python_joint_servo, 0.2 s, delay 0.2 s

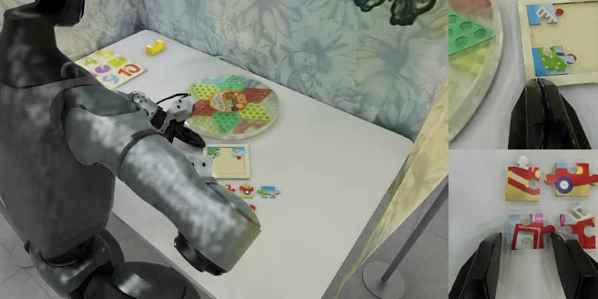R joints 3 -82 40 -44 54 20 -17, 137 -153 14, 44 33 -83, 61 -79 1, 39. L joints -21 14 -24 -14 6 44 -34, 273 -23 13, 45 -69 -56, -84 -54 -1, 0. Camera -156 -451 579, 55 46 -70, 64 -77 0
right.servo_j([0.055, -1.428, 0.697, -0.772, 0.940, 0.346, -0.294])
right.gripper.move(0.039)
left.servo_j([-0.364, 0.245, -0.419, -0.248, 0.101, 0.771, -0.594])
left.gripper.move(0.000)

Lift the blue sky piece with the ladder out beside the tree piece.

right.servo_j([-0.140, -1.442, 0.630, -0.807, 1.168, 0.505, -0.295])
right.gripper.move(0.044)
left.servo_j([-0.355, 0.248, -0.419, -0.244, 0.102, 0.786, -0.592])
